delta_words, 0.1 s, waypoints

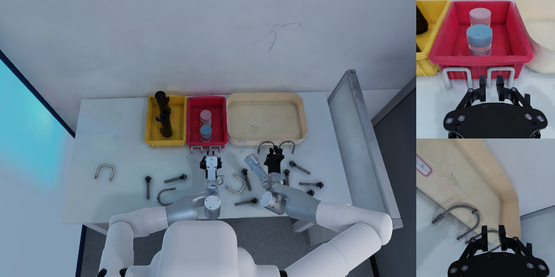R 269 1147 495, 14 30 94, 57 -80 17, 16. L 8 1187 492, -2 29 96, 100 0 2, 15. Camera 1262, 0 90 43, 100 0 0

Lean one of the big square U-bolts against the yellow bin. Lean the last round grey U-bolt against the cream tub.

R left 4 up 2 away 5 tipaway 1 ccw 10 tipright 1 open 1 L right 2 down 10 away 5 tipnear 1 cw 10 tipleft 2 open 1
